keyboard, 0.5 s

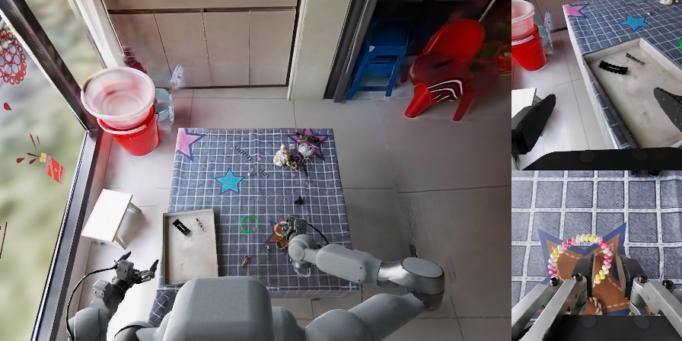R 173 1277 457, -1 85 53, 100 0 1, 26. L -369 1136 295, 23 57 79, 97 -2 -26, 100. Camera 1291, 2 87 50, 100 -2 0

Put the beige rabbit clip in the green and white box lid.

R> d10 r45 w30 i5 e5 x4 L> d66 f19 w2 k6 e3 j3 x25
